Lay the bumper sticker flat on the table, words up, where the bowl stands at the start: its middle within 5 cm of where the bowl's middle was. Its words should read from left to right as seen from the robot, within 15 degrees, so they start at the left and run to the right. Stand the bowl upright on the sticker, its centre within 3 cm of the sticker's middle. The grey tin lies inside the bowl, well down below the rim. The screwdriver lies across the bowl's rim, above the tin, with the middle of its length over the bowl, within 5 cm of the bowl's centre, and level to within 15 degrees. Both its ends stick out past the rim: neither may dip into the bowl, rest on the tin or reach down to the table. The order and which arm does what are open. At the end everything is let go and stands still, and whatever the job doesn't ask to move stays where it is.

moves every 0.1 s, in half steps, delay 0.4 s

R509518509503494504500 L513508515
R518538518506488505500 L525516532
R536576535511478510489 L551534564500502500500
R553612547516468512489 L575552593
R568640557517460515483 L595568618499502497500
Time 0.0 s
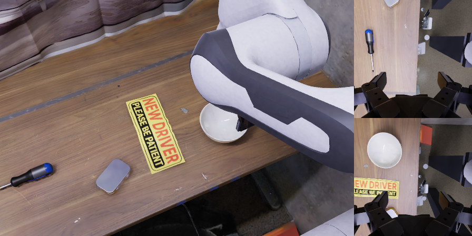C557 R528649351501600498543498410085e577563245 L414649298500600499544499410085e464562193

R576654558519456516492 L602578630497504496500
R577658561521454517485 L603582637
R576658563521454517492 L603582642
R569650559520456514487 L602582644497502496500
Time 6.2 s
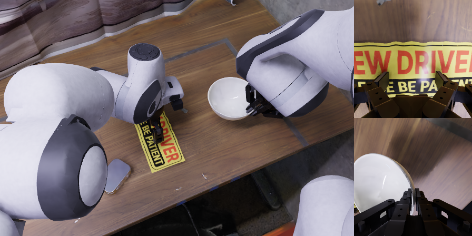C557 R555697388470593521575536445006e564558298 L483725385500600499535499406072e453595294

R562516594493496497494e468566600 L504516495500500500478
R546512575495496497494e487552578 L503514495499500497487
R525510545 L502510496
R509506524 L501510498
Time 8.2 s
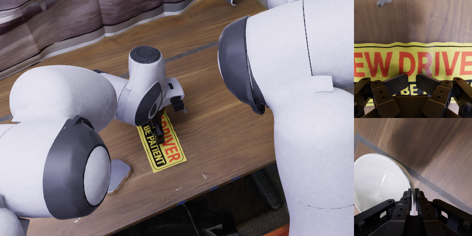C557 R577695419474595518578531446006e540573323 L484727385500600500535499406017e453596295

L530494479501462503500
L540496472501454503500
L544496468500446504500
L546498464500440504500
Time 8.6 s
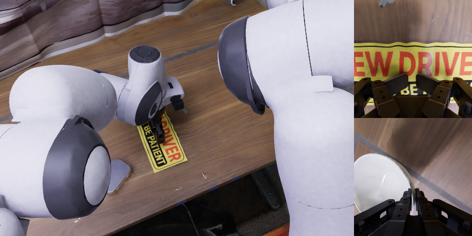C557 R577695419474595518578531446006e540573323 L484727385501600499539499408017e454596294

L544498463500438504500
L543496465500436504500
L542496467500436504500
L543496470500436504500
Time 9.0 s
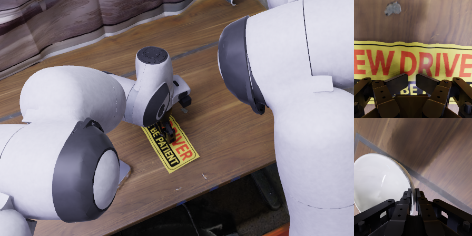C557 R577695419474595518578531446006e540573323 L489727384502600499554498416017e456596294

L542496471502436505500
L545496475502436505500
L544496477502436505500
L547496480500436504500
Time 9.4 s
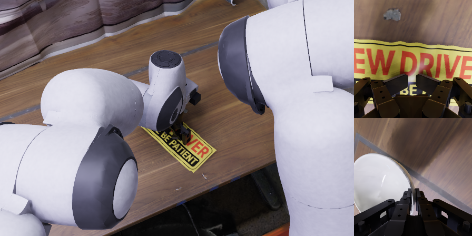C557 R577695419474595518578531446006e540573323 L498727381502600499579498438017e463595293

L548496483500436504500
L549494490500436504500
L549496495500436504500
L543496498500446504500
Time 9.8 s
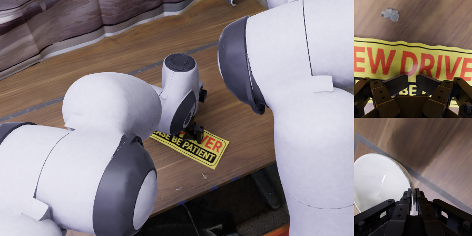C557 R577695419474595518578531446006e540573323 L505727379502600499593498464017e468595291

L536498499500456504500
L521502499499470506500
L510504498497480505500
L501508498497488505500
